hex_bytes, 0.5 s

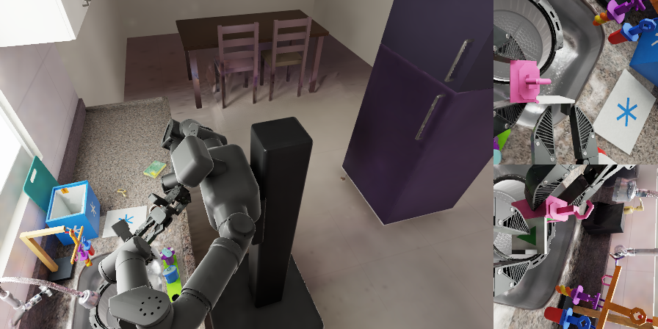R -438 1039 650, -65 43 -63, -69 0 72, 34. L -422 1033 569, -37 86 36, 70 0 71, 47. Camera 1164, 0 69 73, 100 0 0

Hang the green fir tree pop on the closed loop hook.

8D07FB799800800800AD87EE7FF802800800800FD3
